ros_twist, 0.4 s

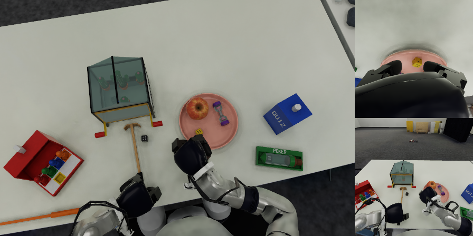R 293 -62 68, 39 -31 -86, 63 77 1, 36, tips -20 61 131, -21 103 125, -47 35 52. L 200 115 28, 31 -2 -95, -1 -100 2, 15, tips 20 75 129, 16 92 128, 49 36 55. Camera 181 6 755, 30 -5 -95, -18 -98 0

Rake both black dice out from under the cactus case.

right_twist: {linear: {x: 0.000, y: 0.000, z: 0.000}, angular: {x: 0.00, y: 0.00, z: 0.00}}
right_gripper: {position: 0.043}
right_thumb: {thumb_x: 0.000, thumb_y: 0.000, thumb_z: 0.000}
right_index: {index_x: 0.000, index_y: 0.000, index_z: 0.000}
right_middle: {middle_x: 0.000, middle_y: 0.000, middle_z: 0.000}
left_twist: {linear: {x: 0.027, y: 0.002, z: 0.002}, angular: {x: 0.00, y: 0.00, z: 0.00}}
left_gripper: {position: 0.000}
left_thumb: {thumb_x: 0.000, thumb_y: 0.000, thumb_z: 0.000}
left_index: {index_x: 0.000, index_y: 0.000, index_z: 0.000}
left_middle: {middle_x: 0.000, middle_y: 0.000, middle_z: 0.000}
